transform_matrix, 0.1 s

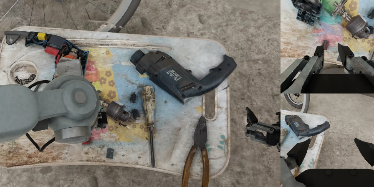R 410 -205 148, 79 13 -60, 15 -99 -1, 92. L 392 185 57, 16 1 -99, 14 -99 2, 28. Camera 117 71 960, 37 0 -93, -1 -100 0
right matrix: 0.591 0.147 0.793 0.410 0.077 -0.989 0.125 -0.205 0.803 -0.013 -0.596 0.148; gripper: 0.092
left matrix: 0.977 0.142 0.158 0.392 0.143 -0.990 0.007 0.185 0.158 0.016 -0.987 0.057; gripper: 0.028

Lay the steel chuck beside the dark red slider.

left matrix: 0.948 0.286 0.139 0.401 0.286 -0.958 0.024 0.172 0.140 0.017 -0.990 0.061
